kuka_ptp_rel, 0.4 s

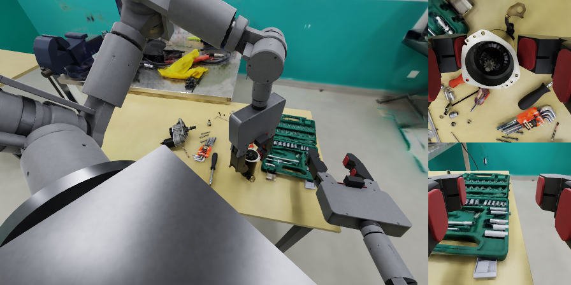R joints 116 -95 32 85 -24 -39 -136, 712 41 143, 80 53 -28, 55 -84 0, 106. L joints -37 75 37 -94 -124 64 40, 515 250 89, 6 -1 -100, -97 23 -6, 51. Torso joints 476. Base. Head 46 48. Camera 118 44 690, 47 48 -75, 71 -70 0

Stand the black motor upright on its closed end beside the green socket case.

L: PTP_REL {A1 0.48, A2 0.00, A3 0.40, A4 -0.30, A5 0.52, A6 -0.76, A7 -0.25}
L: GRIP(39.9)
